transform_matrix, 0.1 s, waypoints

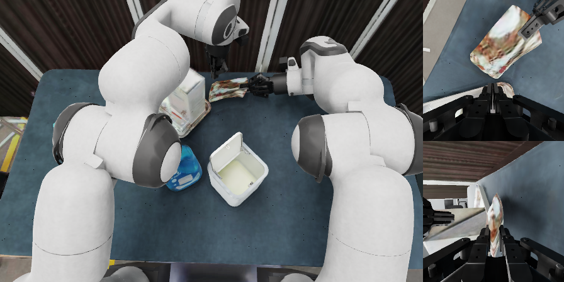R 682 -96 66, 8 93 -36, -2 -36 -93, 11. L 690 15 137, -14 8 -99, -83 -55 7, 1. Camera 121 -3 892, 39 2 -92, 4 -100 -1
right matrix: 0.997 -0.018 0.078 0.682 -0.079 -0.355 0.931 -0.096 0.010 -0.935 -0.356 0.066; gripper: 0.011
left matrix: 0.542 -0.830 -0.136 0.690 -0.828 -0.554 0.082 0.015 -0.143 0.068 -0.987 0.137; gripper: 0.001

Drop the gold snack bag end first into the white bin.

right matrix: 0.996 -0.029 0.078 0.677 -0.084 -0.362 0.928 -0.096 0.001 -0.932 -0.363 0.075; gripper: 0.000
left matrix: 0.536 -0.830 -0.157 0.684 -0.832 -0.551 0.073 0.014 -0.147 0.091 -0.985 0.155; gripper: 0.000
